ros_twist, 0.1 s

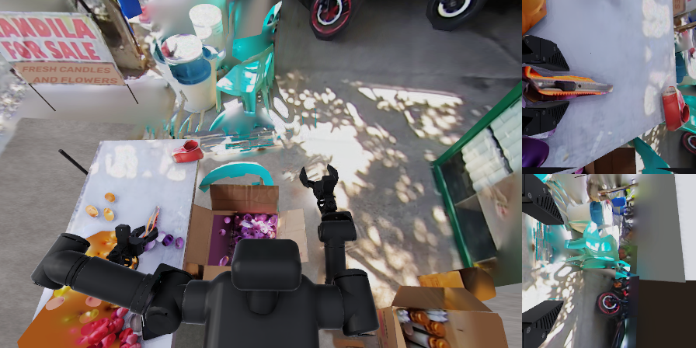R 591 -232 174, 96 14 -24, 15 -99 -1, 108. L 322 520 25, 70 -4 -71, -6 -100 -1, 48. Camera -39 3 1198, 49 1 -87, 2 -100 0

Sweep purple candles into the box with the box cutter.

right_twist: {linear: {x: 0.000, y: 0.000, z: 0.000}, angular: {x: 0.00, y: 0.00, z: 0.00}}
right_gripper: {position: 0.108}
left_twist: {linear: {x: -0.121, y: -0.048, z: -0.002}, angular: {x: 0.01, y: 0.01, z: 0.35}}
left_gripper: {position: 0.003}
